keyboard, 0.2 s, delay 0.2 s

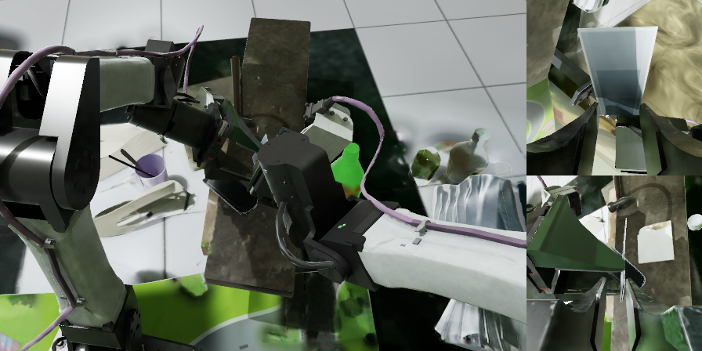R 5 558 405, -18 39 91, 87 49 -4, 20. L -9 573 423, 86 52 -4, 49 -78 40, 40. Camera 701, 0 82 57, 100 0 0

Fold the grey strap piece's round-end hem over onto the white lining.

R> d2 f3 i1 x8 L> x11
